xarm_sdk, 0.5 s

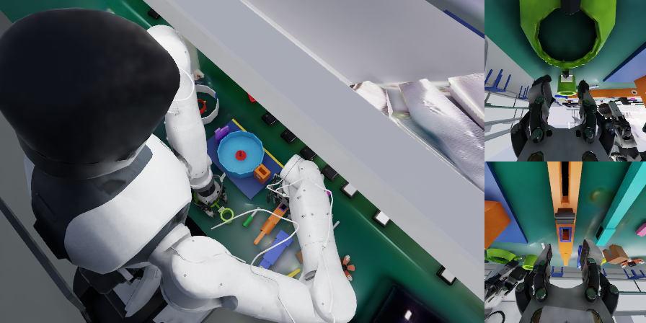R 319 -245 55, -14 -2 -99, 12 -99 1, 57. L 166 -88 41, -2 -38 -92, 100 -4 -1, 48. Camera 54 -318 1131, 24 25 -94, 71 -70 0
right.set_servo_cartesian([319.4, -245.3, 54.5, 179.6, 8.3, 6.6])
right.set_gripper_position(400)
left.set_servo_cartesian([165.6, -87.5, 40.5, -179.4, 22.6, 88.1])
left.set_gripper_position(338)

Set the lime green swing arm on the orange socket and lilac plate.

right.set_servo_cartesian([319.3, -245.4, 54.5, 179.5, 8.2, 6.6])
right.set_gripper_position(394)
left.set_servo_cartesian([167.4, -93.7, 25.4, -179.8, 22.5, 88.1])
left.set_gripper_position(339)
